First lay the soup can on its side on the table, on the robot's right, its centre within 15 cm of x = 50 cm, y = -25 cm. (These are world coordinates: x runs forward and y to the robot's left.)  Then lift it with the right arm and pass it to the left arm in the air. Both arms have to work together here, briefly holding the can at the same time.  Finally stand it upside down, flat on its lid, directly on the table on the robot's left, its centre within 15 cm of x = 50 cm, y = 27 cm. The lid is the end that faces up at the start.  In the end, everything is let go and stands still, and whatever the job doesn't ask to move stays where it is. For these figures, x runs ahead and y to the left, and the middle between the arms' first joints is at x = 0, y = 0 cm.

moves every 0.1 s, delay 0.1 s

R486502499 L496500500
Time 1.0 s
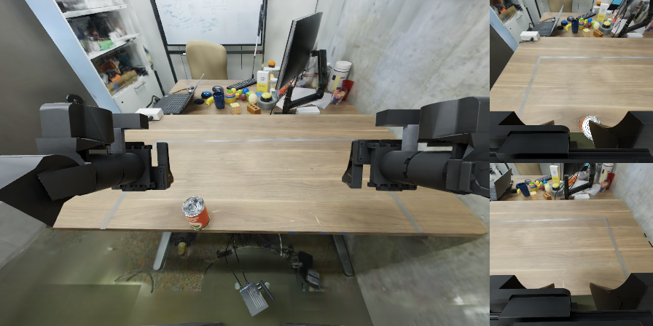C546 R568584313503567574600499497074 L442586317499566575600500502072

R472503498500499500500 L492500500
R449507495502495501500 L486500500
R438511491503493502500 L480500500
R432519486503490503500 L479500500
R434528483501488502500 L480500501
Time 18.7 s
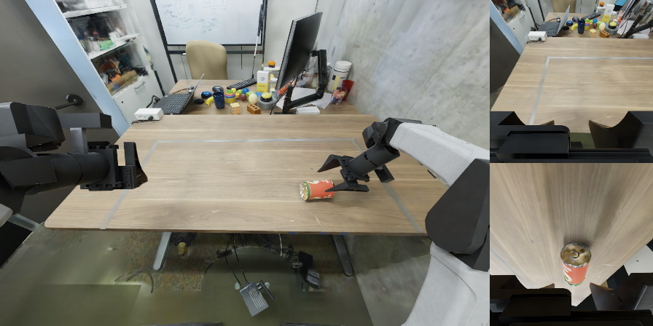C546 R564614339463592512509517402074 L425585317499566576600499502072

R500502501
R500502501
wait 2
R500502501
R500502500
R500503500
R500503500
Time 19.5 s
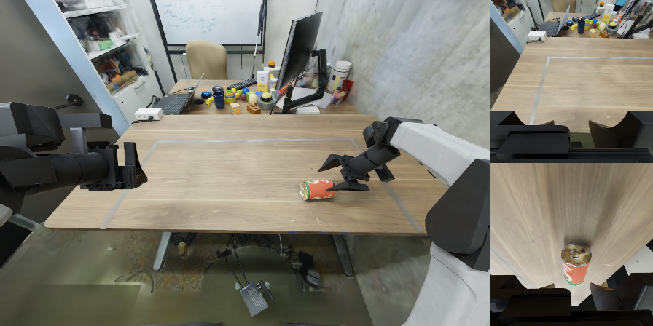C546 R564614339464592513509517402074 L425585317499566576600499502072

R499503499
R500503500
R500511499497500500500
R501519498495500500500
R501528497492500500500
R502533496491500500500
R501532498492500499500
R501529501494500499500
R500524502496500499500
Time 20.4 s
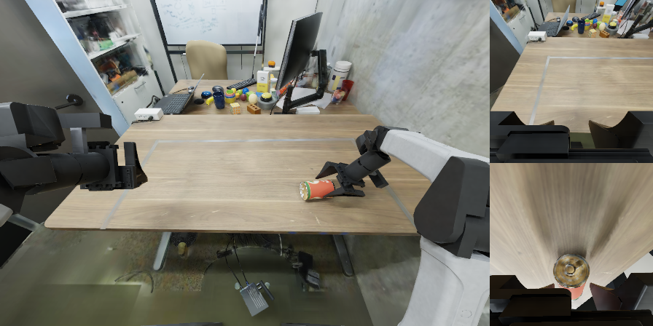C546 R565624338464593504509508401074 L425585317499566576600499502072

R500520504
R500513504
R500509503
R500506502
R500505502
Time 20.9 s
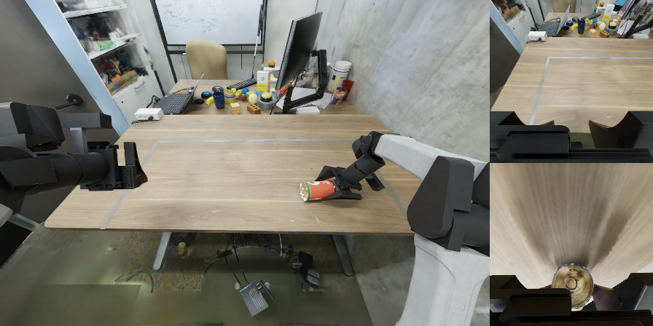C546 R565628338464593501509505401074 L425585317499566576600499502072

R499505502
R499505502
R500505501
R500504500
R500503500
hold
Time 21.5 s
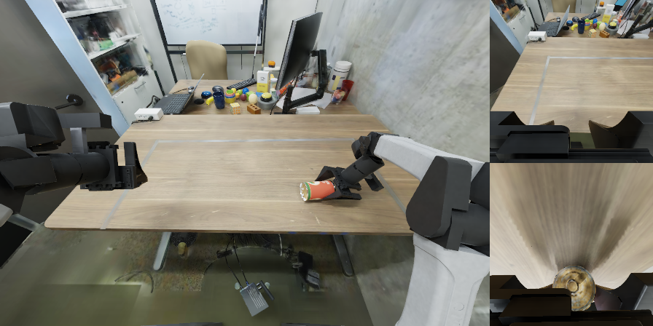C546 R565629339464593502509505401074 L425585317499566576600499502072

hold
hold
R499501499499500500460 L515500500500499498500
R499500499500500500460 L530500501499498497500
R499500499500500500460 L551501501496491487500
R499500498499500500460 L564502500494484478500
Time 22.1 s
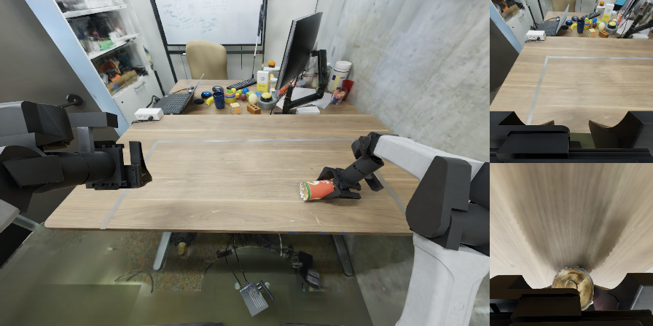C546 R566630339465593502509506401064 L430586317500567575600497502072

R496488498499500500460 L566501501493477471500
R494476498 L563499505493473468500
R477462500504500502490 L561501507491471466500
R459450506510500504490 L561503507490471465500
R440446507514501506490 L560503508490471464500
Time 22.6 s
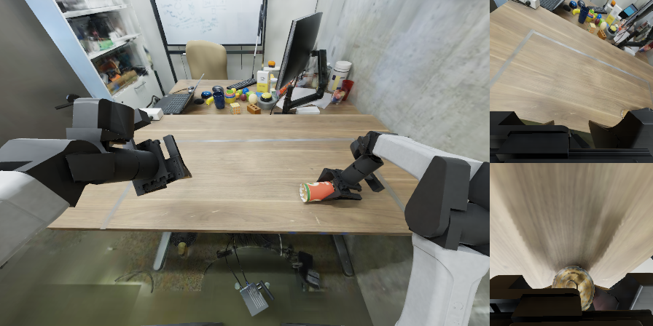C546 R564629337466594498508501400064 L456588318508573567590466526072

R428441505517502508490 L559502508491471464500
R423444503517503510490 L557502510491471463500
R422450500515504511490 L555505510490472463500
R424456497512504512490 L550512507488473463500
R425459496511504512490 L547519504485474463500
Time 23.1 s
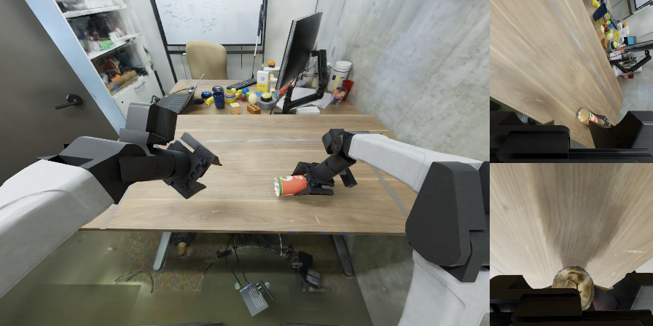C546 R537622339464593513510517402064 L478588323519573566555437554072

R430458496510504512490 L541521503485476465500
R436455497510504511490 L537520503485479467500
R449454497509504510490 L532522504487484474500
R460454499508504508490 L529524506489489480500
R477457500507504507490 L521521501491494487500
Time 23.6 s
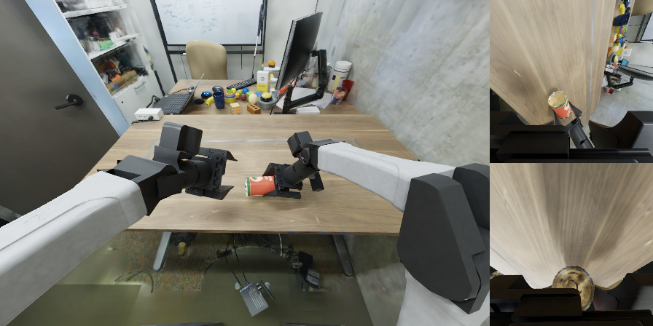C546 R512620337459589520507525403064 L491592328528570565511430571072

R488459502507503506490 L513517496493497493500
R494459503508502506490 L509512493495499496500
R496459503508501506490 L508509493497501497500
R495458502508500507490 L508510492497502498500
R494458502508499507490 L507511492497502499500
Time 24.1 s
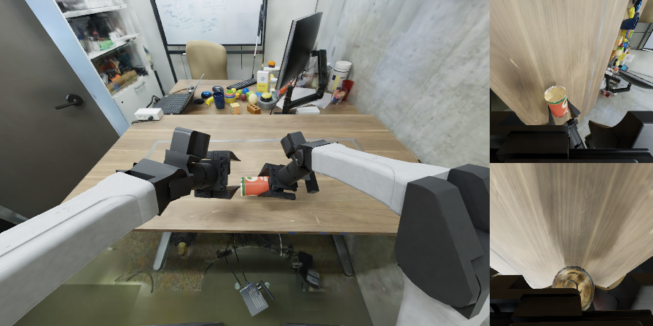C546 R509619337460590520504524403064 L493595329530571564502433574072

R494461501508499506490 L506508493497502499500
R495469501506499506490 L505504496
R496480501504499504490 L502502498
R497492500 L501502499
L500502499
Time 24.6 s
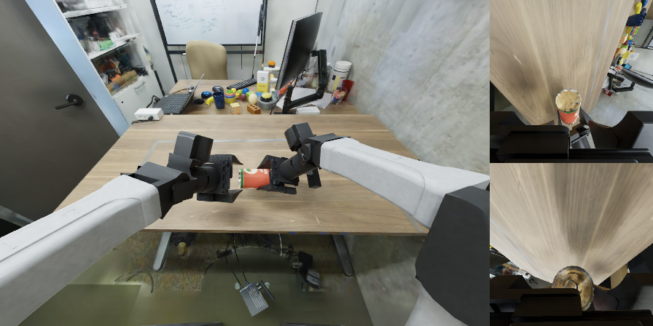C546 R507609337455585526502531405064 L495597327532572562502434575072

hold
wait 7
L504507505
L508514509
L511522513499501501500
L511525513
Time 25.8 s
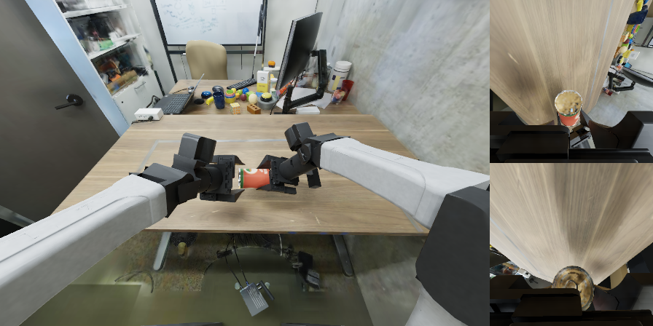C546 R507609337455585526502531405064 L497599329533572562503434575072

L509523515500500502500
L509518517502499501500
L506514516503499501500
L504512514503499501500
L501507509
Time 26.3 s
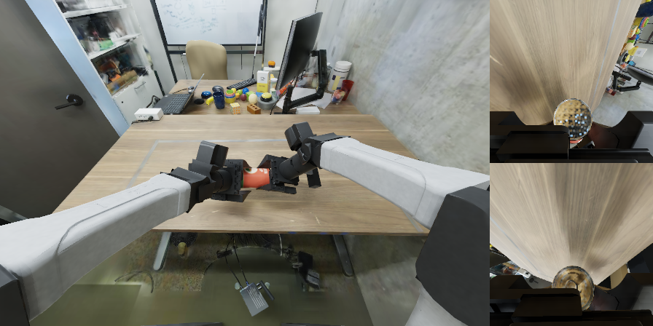C546 R507609337455585526502531405064 L502609335534571561504434575072

L499503505
L498501502
L498501502
L498500502
L498501502
L498500502
L498500502
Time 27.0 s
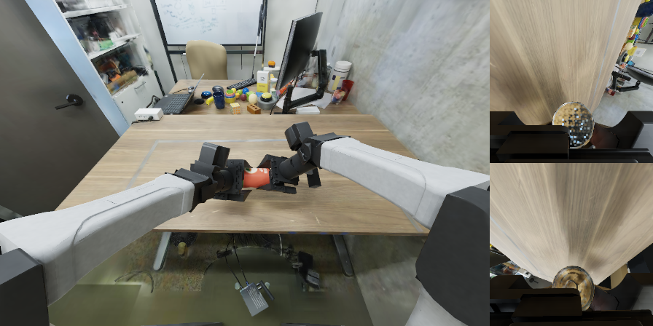C546 R507609337455585527502531405064 L502610336533571562504433574072

L498500502
hold
hold
hold
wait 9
L500499501500500500460
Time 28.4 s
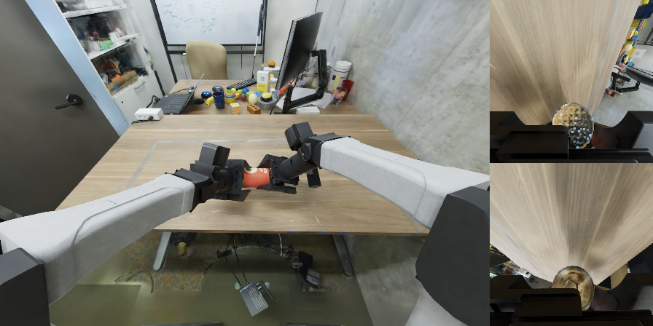C546 R507609337455585527502531405064 L502610336532571562504433574072

L500499501500500500460
L500500500499500500460
L501500500499500500460
L501500500500500500460
hold
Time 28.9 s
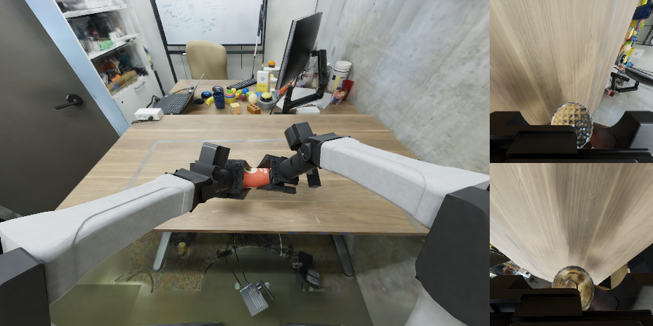C546 R507609337455585527502531405064 L502610337532571563504432574065

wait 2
R501501500500500500514
R501500500500500500510 L500500500
R507492496500500500510
R514484492 L500497500
R528473485500500502500 L487489501
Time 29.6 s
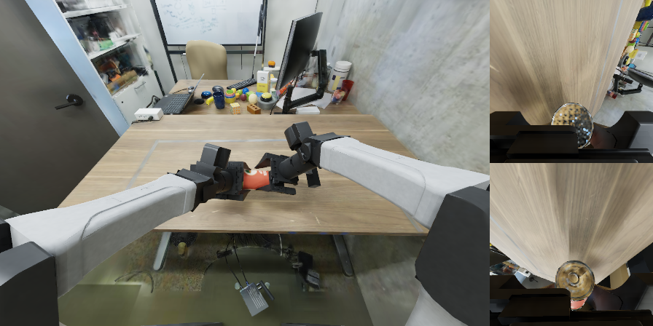C546 R507608337454585526503530405074 L501612337530573562505434575064

R544463480501500505500 L474486503
R556465476502500511500 L457483505506504507490
R559477470501499515500 L444478507510508516490
R547498467497497513500 L446472508516514524490
R533509469495495509500 L453464513521519527490
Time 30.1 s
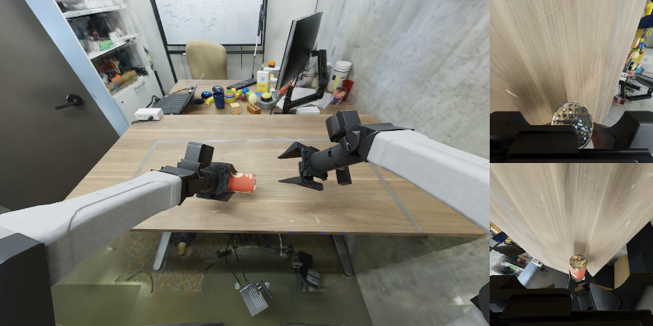C546 R526594334444577532495535406074 L486616337523578559515438577064

R515510475496495505500 L458459517524521530490
R503507479497495502500 L457459520524520532490
R499508482497497501500 L454461520524519533490
R500509483497498500500 L452464521524519534490
R501510484496499499500 L452466522524518535490
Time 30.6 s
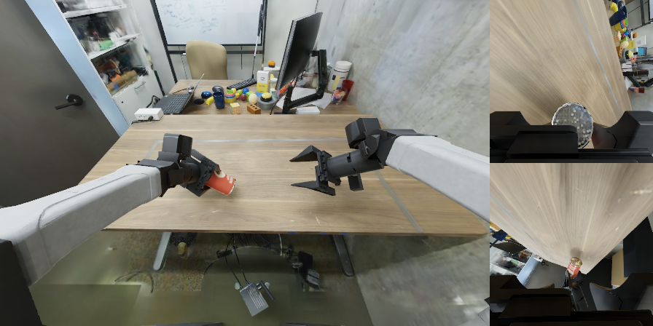C546 R532593331438573529495534406074 L469615341511574567556440557064

R501509485496499498500 L453467521523518536490
R501507490497500498500 L456472518522518536490
R501505494 L458478515520517537490
R502504497 L460487510519516537490
R502504499 L462495506517516538490
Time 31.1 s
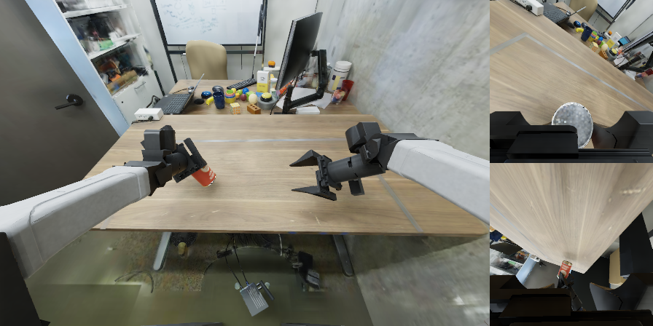C546 R532595327437573527496531405074 L454611350502557582588460526064

R502503499 L466501504515514536490
R501502499 L468504504513513534490
L475512503509509525490
L479523501504505517490
L486522499501503509490
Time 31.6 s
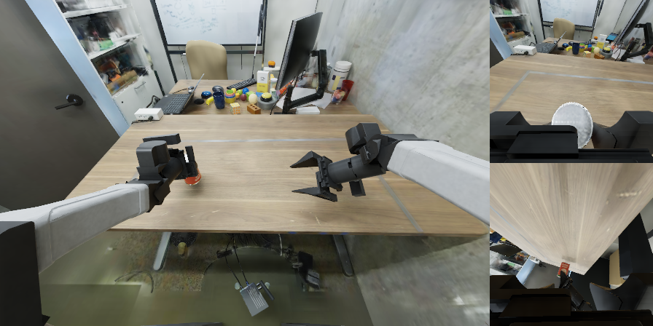C546 R533596327439574527496531405074 L444613354498540592600493505064

L491513497500501505490
L495499499502501502490
L497490502504501501490
L497490502504500501490
L497490502504500501490
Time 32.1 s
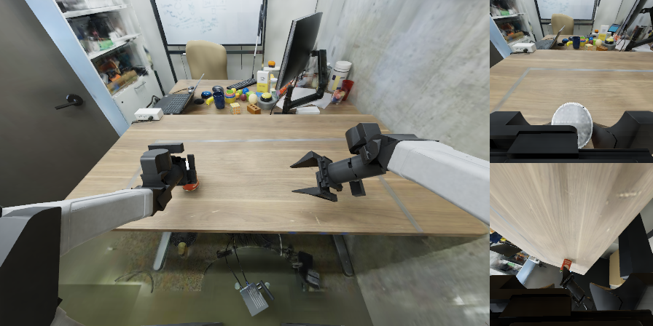C546 R533596327439574527496531405074 L442620353497543590600499503064

L497492501503500500490
L497494499
L498495499
L500494499
L501493500
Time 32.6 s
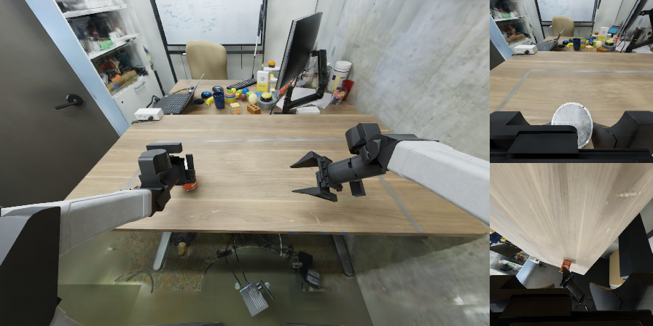C546 R533596327439574527496531405074 L441620353497541591600499504064

L501493501
L501493500
L501494501
L501496500
L500499500
hold
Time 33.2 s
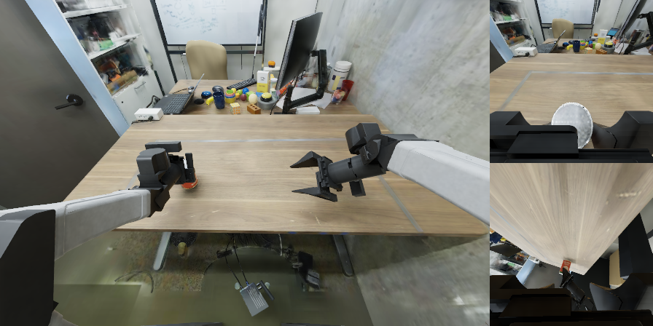C546 R533596327439574527496531405074 L441618353497540592600499503064

hold
L501504500
L501507500499500501490
L501509500
L500512500
L500513500
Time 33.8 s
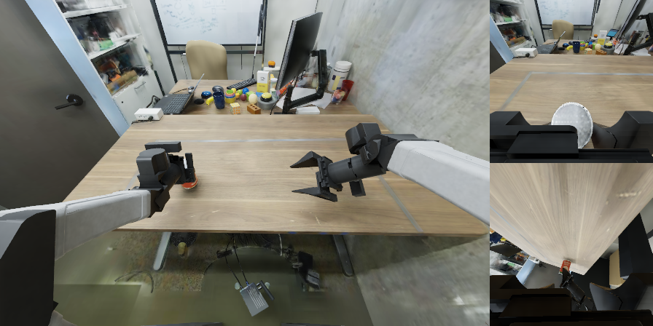C546 R533596327439574527496531405074 L441618353497539592600499503064

L500514499
L501515499
L501515499497500501490
L501514499
L500514499497500501490
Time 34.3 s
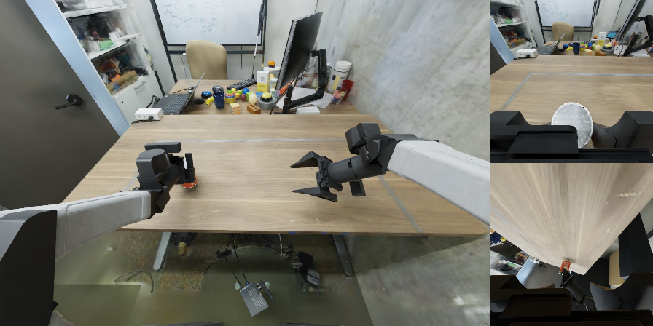C546 R533596327439574527496531405074 L441618353497537593600499503064

L500515499496500500490
L500514499497500500490
L500512500
L500508500
L500503500
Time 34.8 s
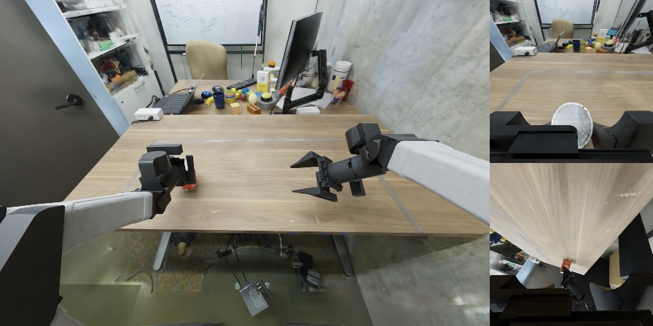C546 R533596327439574527496531405074 L441621353497539592600500503064

hold
L500501500499500500514
L500501500499500500510
L500496488500500500510
L500491477
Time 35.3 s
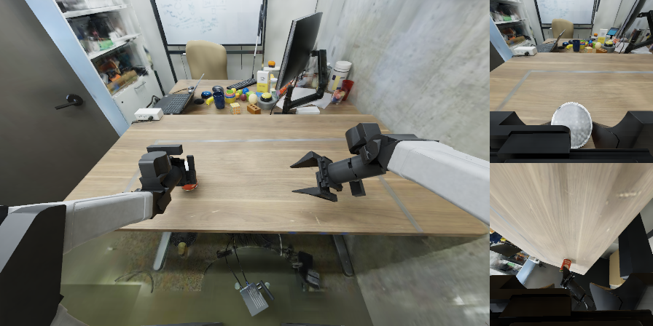C546 R533596327439574527496531405074 L441621353497539592600500503073

L501480458
L501468447
L501467453
L500472464
L500490478
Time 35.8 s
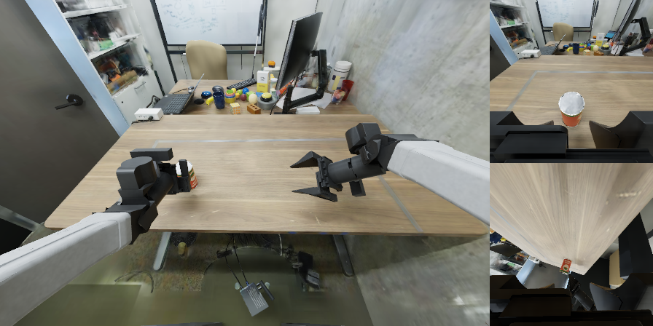C546 R533596327439574527496531405074 L441611339497538592600500503074

L500504485496499500500
L500510490495500500500
L500510491496499500500
L500508492497500500500
L500508492497500500500
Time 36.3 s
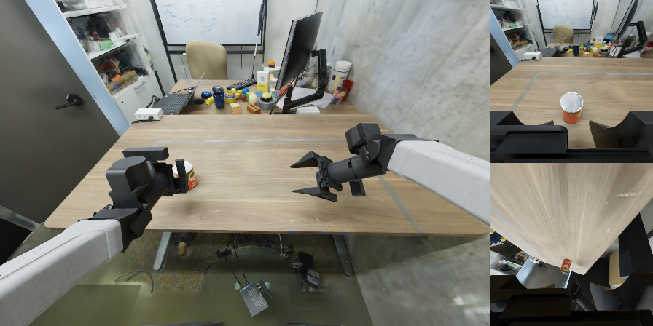C546 R533596327439574527496531405074 L441607336497537593600500503074

L500505494
L500501496
L500499498
hold
hold
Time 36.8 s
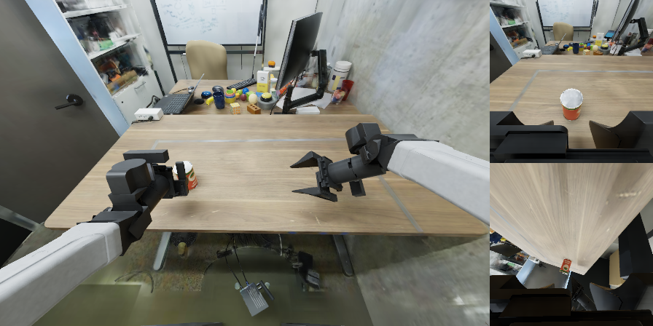C546 R533596327439574527496531405074 L441608334497539592600500503074

hold
hold
hold
hold
hold
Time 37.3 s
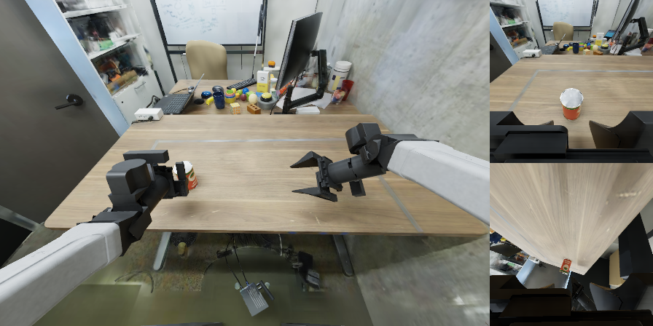C546 R533596327439574527496531405074 L441609334497539592600500503074

hold
hold
hold
hold
hold
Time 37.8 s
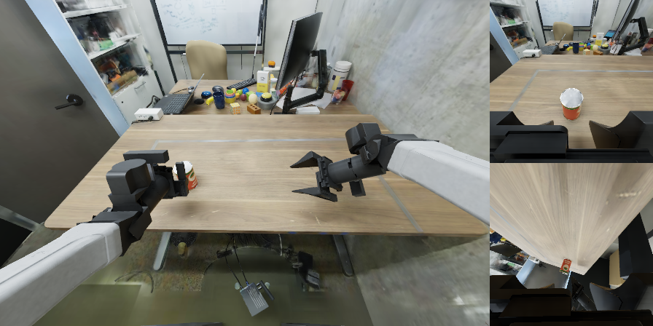C546 R533596327439574527496531405074 L441609334497539592600500503074

hold
hold
hold
hold
hold
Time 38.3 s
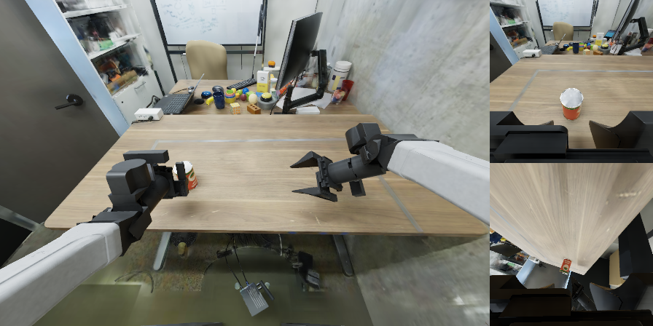C546 R533596327439574527496531405074 L441609334497539592600500503074

done
